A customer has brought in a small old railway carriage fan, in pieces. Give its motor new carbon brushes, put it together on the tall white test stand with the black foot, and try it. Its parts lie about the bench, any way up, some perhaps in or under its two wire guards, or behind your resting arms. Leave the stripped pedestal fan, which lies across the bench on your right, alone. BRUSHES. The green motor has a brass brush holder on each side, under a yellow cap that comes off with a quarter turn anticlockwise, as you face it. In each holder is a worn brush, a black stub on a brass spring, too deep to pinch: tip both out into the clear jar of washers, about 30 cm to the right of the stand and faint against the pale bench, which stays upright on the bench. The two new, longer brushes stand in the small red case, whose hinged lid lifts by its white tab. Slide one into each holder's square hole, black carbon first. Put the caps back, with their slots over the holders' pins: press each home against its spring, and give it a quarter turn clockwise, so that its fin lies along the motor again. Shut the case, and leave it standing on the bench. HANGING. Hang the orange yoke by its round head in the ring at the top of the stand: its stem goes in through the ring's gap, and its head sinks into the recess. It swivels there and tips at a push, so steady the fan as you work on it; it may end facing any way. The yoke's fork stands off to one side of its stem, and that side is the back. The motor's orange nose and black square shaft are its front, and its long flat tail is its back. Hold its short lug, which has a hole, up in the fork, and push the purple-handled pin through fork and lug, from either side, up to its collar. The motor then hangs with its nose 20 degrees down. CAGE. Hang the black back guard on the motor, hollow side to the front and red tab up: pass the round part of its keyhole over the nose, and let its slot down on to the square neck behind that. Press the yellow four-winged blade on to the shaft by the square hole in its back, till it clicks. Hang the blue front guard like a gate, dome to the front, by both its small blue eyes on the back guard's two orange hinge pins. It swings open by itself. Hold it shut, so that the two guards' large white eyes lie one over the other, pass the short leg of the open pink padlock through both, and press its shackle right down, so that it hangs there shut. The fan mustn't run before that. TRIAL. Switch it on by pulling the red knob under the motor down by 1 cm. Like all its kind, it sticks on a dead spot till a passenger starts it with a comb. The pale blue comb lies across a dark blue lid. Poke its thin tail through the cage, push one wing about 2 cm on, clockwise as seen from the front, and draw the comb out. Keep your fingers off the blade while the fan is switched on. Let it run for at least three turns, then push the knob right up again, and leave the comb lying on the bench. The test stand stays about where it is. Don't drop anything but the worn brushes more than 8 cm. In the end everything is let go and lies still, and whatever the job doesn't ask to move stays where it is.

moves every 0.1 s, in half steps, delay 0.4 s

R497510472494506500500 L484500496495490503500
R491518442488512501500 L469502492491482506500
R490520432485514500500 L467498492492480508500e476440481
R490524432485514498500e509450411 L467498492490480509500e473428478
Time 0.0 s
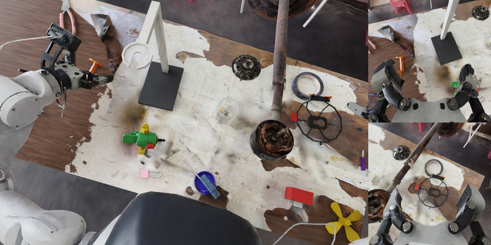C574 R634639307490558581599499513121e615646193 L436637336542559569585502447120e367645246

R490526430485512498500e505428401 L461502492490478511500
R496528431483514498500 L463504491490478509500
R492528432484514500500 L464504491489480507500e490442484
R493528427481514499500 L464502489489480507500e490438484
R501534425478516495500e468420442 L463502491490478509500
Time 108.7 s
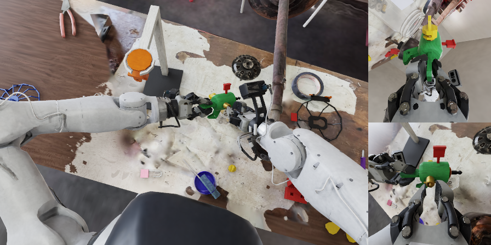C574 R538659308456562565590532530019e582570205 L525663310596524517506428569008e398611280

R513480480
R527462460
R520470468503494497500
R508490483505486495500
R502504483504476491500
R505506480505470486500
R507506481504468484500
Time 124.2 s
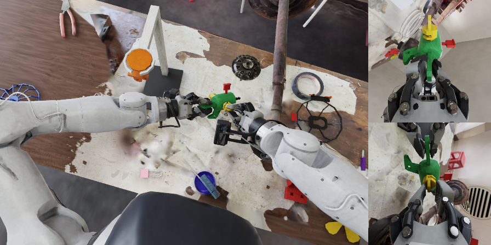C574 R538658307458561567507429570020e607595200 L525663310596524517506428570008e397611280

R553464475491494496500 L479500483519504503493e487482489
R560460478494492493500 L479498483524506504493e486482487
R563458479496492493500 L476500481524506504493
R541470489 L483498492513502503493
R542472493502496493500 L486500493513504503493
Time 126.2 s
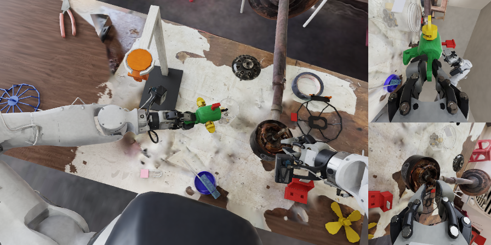C574 R576654275467583546498451587020e610599168 L510663299597522512521403511008e386606271

R544530470476506504500e464440536 L480496487521504501493
R542534470476506504500e468450544 L481496491519504501493
R549542466474508505500 L478498489525506502493
R548542469474508505500 L480496493523504500493
R544542470478508504500e488482549 L482496496521504501493
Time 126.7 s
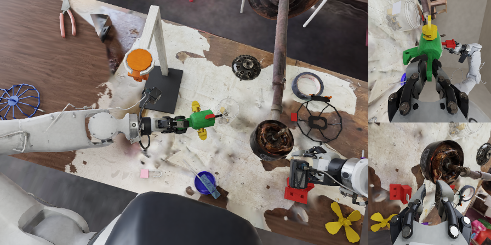C574 R585662265464588529507471595020e602586170 L505663295597522510524404486008e380606266

R547548467480510501500e493490543 L482496496523506500493
R548552464480512501500 L482496496523504500493
R531536477488508501500 L488496501514502498493
R527536478492508502500e492494533 L488496503514502498493
R534548472490510501500e490492542 L485498504521504501493
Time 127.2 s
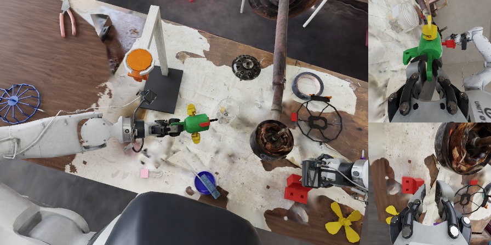C574 R596671258461591513513491599020e597579181 L500663292597522508524410464008e376607261

R542558464485514498500 L485498504523504500493
R525538477492510500500 L491496505514502498493
R510514491e485490531 L485496506520502499493
R504502499e475482538 L477496506533506499493
R505502495 L475496509535508499493
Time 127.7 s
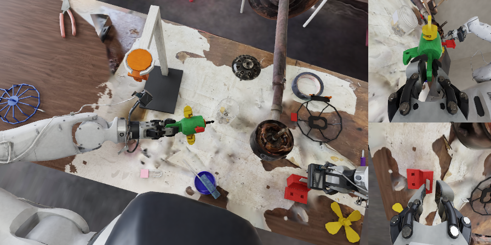C574 R605682251462592507522502598020e597578189 L496663291597522507522418447008e372609257

R503504495 L476496511535508499493
Re478488533 L477496514537506498493
Re472486541 L478494518537506498493
R502502493 L478496520534508497493
R501502496 L479494522536508497493
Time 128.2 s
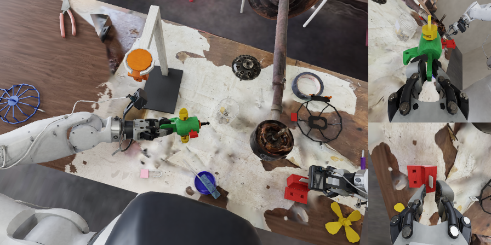C574 R608685249462593505525504597020e594577195 L492663292598521505518435426008e369612253

Re483494523 L479498522537508498493
Re481494530 L481496522534506497493
R503502495 L481496522534506497493
R501502496 L478498520534508497493
L478496520536508497493
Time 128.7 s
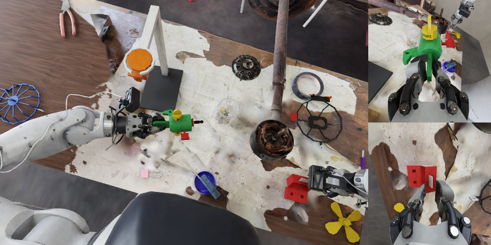C574 R607685250462592506525504597020e591575200 L486662296598520503510465407008e367615250

Re487498520 L478498520537508498493
Re483496523 L478496520535508499493
R501500496 L479496522534508497493
L481496522536508497493
L481498522536508497493
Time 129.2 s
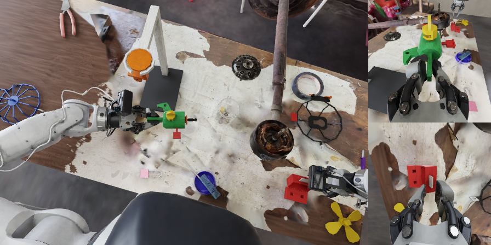C574 R608685249462592506525504597020e588574204 L481662300598518501501499400008e366616250

L480496520536508497493
Re490500515 L481498522535508499493
Re488500518 L483498521534508497493
R501502496 L483498521536510497493
L480500518537510498493
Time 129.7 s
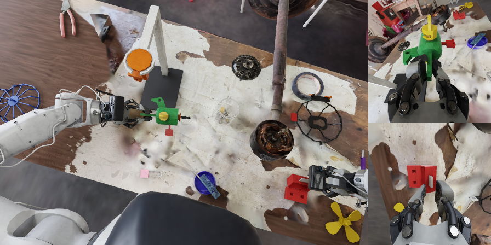C574 R608685249463593505525504597020e586574207 L476662304598518498492534406008e367616251

L480498520537508498493
L480496518537510498493
L480498518537510498493
Re493502512 L480498518535510499493
Re493502514 L479500514535510499493
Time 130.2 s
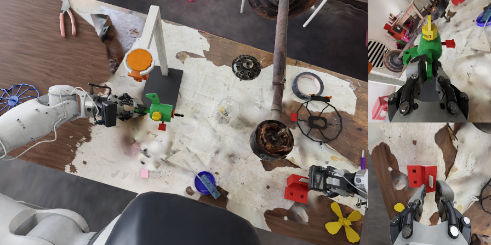C574 R608685249462592506525504597020e585574209 L471662309598518496485563424008e368615253

L480498518537510498493
L482500519537510498493
L485500529536510497493
L485500535536510497493
L488502539532510498493
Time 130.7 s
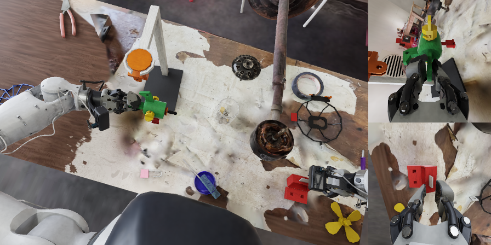C574 R608685249462592506525504597020e584574210 L466661313598520493479585452008e369614255

L491500536528508497493e528490534
L493502529522506498493
L495500522516504500493
L498496517514504496493
L500494515512504497493
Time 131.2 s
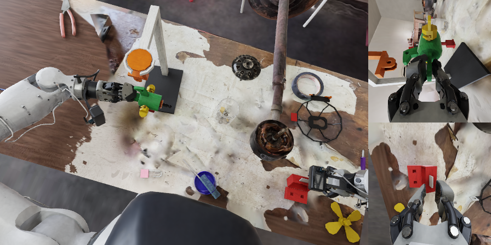C574 R608685249462592506525504597020e584574210 L462661321598520492479596484008e373613260

Re494502510 L499496513510502497493
Re495502512 L499496511510502497493
L501496510510502497493
L501494510510502497493
L500496506
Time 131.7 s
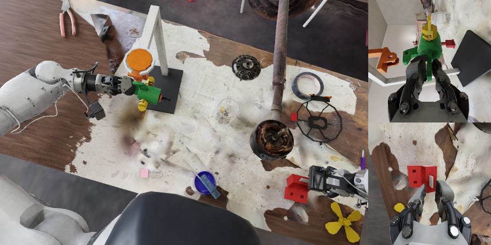C574 R607685249462592506525504597020e583574210 L461660326598519491480598499008e377612265

hold
hold
hold
hold
hold
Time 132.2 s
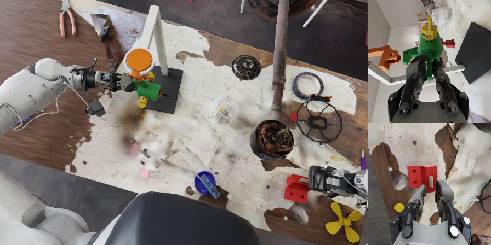C574 R608685249462592506525504597020e583574211 L461659329598519492482598506008e379612266

hold
R500512500
R500524500
R499532498
R498532499
R498530499
R498530501
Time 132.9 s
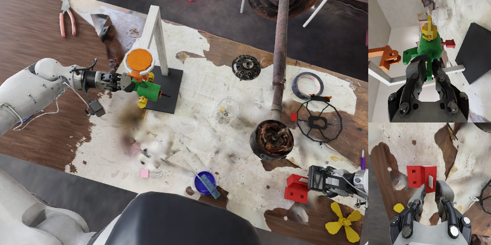C574 R608687249462593506525504597020e583574212 L461659329598518491482598506008e379613266

R494510485514500496500
R489490468529500492500
R485486450533502493500e503462396
R484490446535502493500e507472393
R485498450535502493500
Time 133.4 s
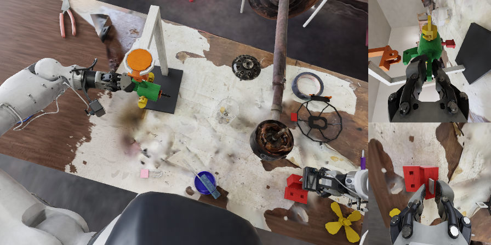C574 R608694249463593508525502597020e586576212 L461659329598518491482598506008e379613266

R485502452536502495500
R486516454536502495500
R488526454535504493500
R487538460535502493500
R489542468534502495500
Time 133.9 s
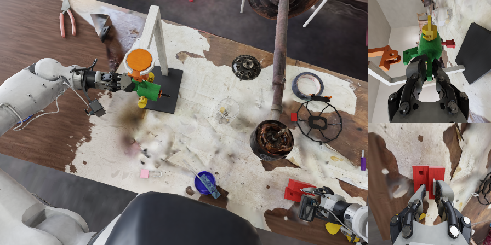C574 R605692238470588536523470593020e587570192 L461659329598518491482598506008e379613266

R493528481518502499500e536534465
R495526491520502497500e535538468
R499526498529502492500
R498524492518502497500
R496494478
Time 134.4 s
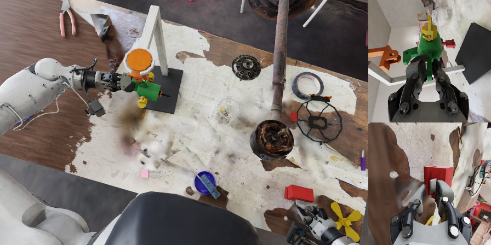C574 R602699229476575562520441578020e595577178 L461659329598518491482598506008e379613266

R492474463
R495478474e476478481
R500492494e491494482
hold
hold
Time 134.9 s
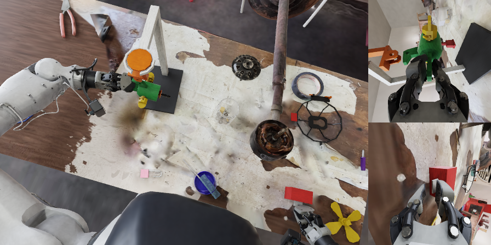C574 R601701226479565572518430569021e600583173 L461659329598518491482598506008e379613266

hold
R527500491497488488500
R553500482492476479500
R570496483491472473500
R569496488491472473500
R569494494491472473500e499500498
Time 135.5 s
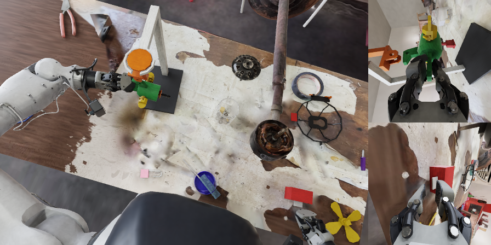C574 R601699223478566572516430569021e598580172 L461659329598518491482598506008e379613266

R570494498491472473500e501502498
R571490510493472475500
R568492513493470475500
R567494517493470475500
R566494522493472475500
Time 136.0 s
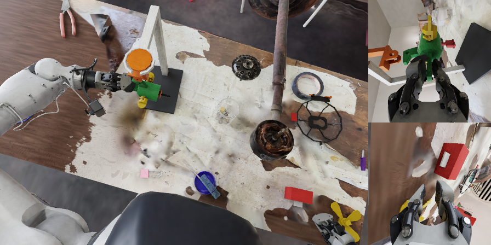C574 R617699219478577560483436575021e597579174 L461659329598518491482598506008e379613266

R565492528493472475500
R567492534493470475500
R565494541493472475500
R563496543493472475500
R539498529496482485500e513514509
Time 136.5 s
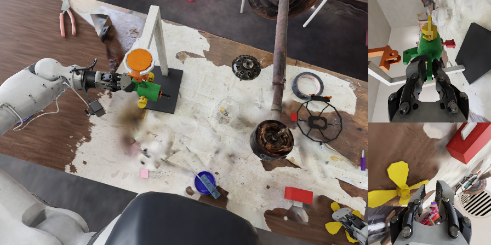C574 R634697222482585549450449570021e599581178 L461659329598518491482598506008e379613266

R538498533498484486500e513516509
R547498543497478482500
R539496539498482484500
R537498540498484484500
R546500548495480481500
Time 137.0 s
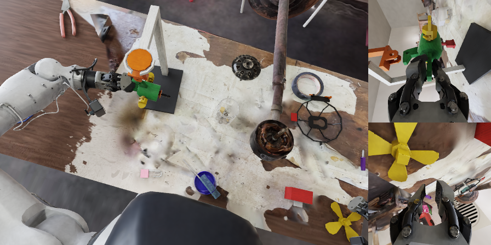C574 R649696230489591540427465559021e602584183 L461659329598518491482598506008e379613266

R539500545498482484500
R537504546498484484500
R541506547497482482500
R540502549497482482500
R522504527498490492500
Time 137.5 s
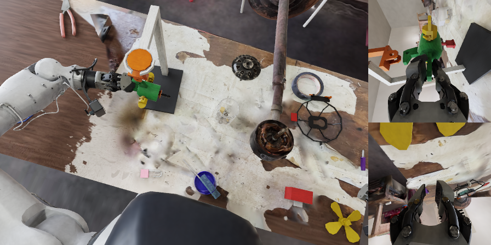C574 R660695240497593536414479546021e605588189 L461659329598518491482598506008e379613266

R517504524500492494500
R519506526500492492500
R517504526500492492500
R514504521498494492500
R513502519498494494500
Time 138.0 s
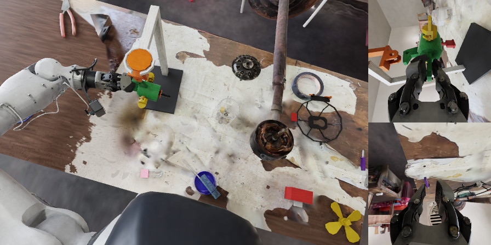C574 R668696249504594534407492535021e607593196 L461659329598518491482598506008e379613266

R511500518501494496500
R510502514501496496500
R509502512499496496500
R510502514499496496500
R507500512501496496500
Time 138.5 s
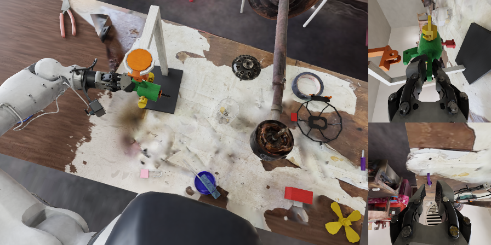C574 R672696254508594534404498529021e608596200 L461659329598518491482598506008e379613266

R504500507
R502500506
R499500504
hold
hold
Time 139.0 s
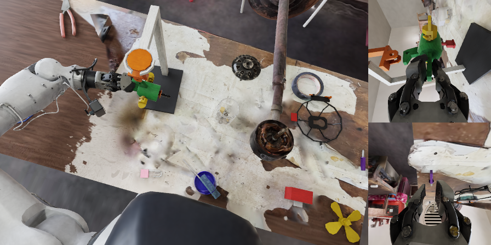C574 R674697257510594534404501527021e608598202 L461659329598518491482598506008e379613266

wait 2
R500516508
R499530513
R500536508
R501530504499500502500
R503524503
R501518504
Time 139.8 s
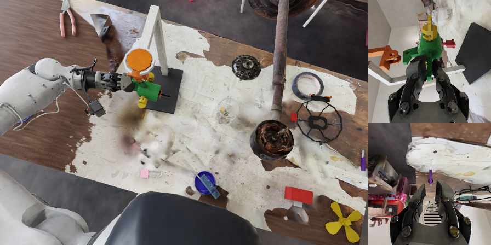C574 R674699258510593534403501526021e609599203 L461659329598518491482598506008e379613266

R501516502
R503516503
R503516503
R502516501
R502510501
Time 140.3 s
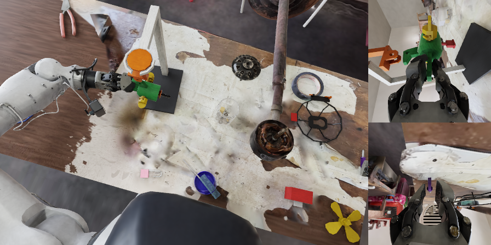C574 R674705260509594534403501525021e610604206 L461659329598518491482598506008e379613266

R502504499501500502480
R502500499502500499480
R501502498500502500492
R501502496500502500495
R501500498500500500495
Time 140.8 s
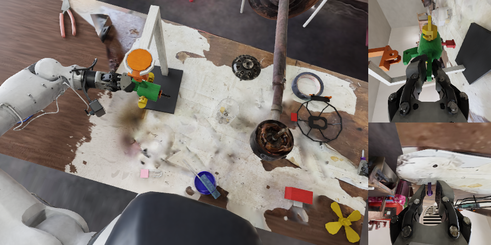C574 R674708261509594534403500525015e610606207 L461659329598518491482598506008e379613266

R501502498498500501495
R501502496
Re504502491
hold
hold
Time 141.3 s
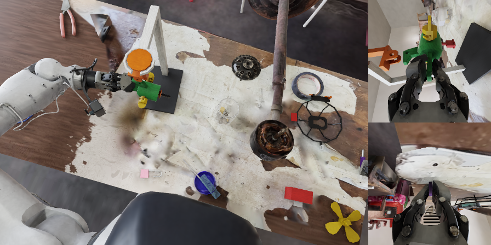C574 R675708261509593534403500525007e610606207 L461659329598518491482598506008e379613266

hold
hold
R499472498
R501442498
R486436508505500503495
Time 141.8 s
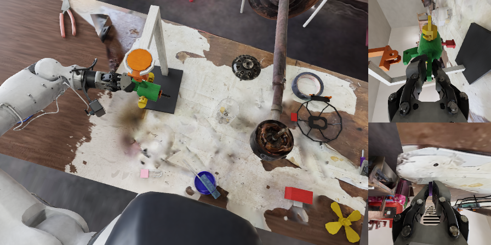C574 R675708261509594534403500525006e611606205 L461659329598518491482598506008e379613266

R464448514508500506495
R436444515507502511495
R418430518510502514495
R409422522512500515495
R408424520510502516495
R406426521510502516495
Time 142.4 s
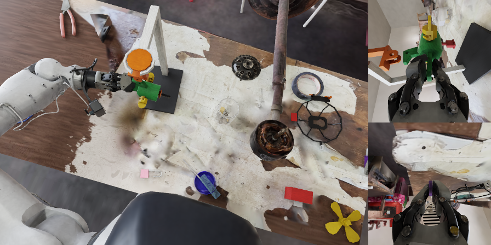C574 R669697261505593535403496526006e608598201 L461659329598518491482598506008e379613266

R406428519510500516495
R405432517509500518495
R406432519509502518495
R420444517508502514495
R431454514507500511495
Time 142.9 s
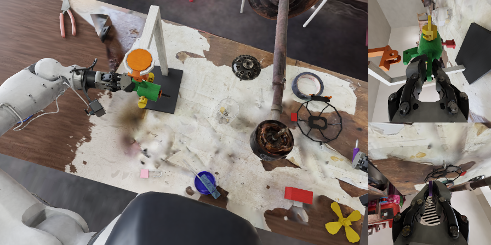C574 R645679267492590544406479526006e600583192 L461659329598518491482598506008e379613266

R437460513507500511495
R459472509504500507495
R459474509504500507495
R445468512505500509495
R436462515507500511495
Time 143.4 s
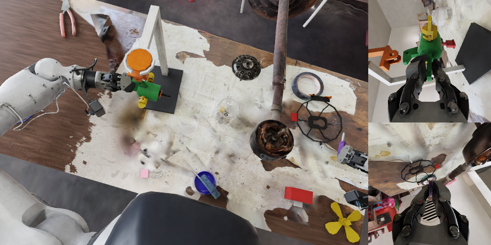C574 R623666270480585549410464525006e593575184 L461659329598518491482598506008e379613266

R457474509504500507495
R456476507504500507495
R443470513505500511495
R434466516506500513495
R457476509504500507495
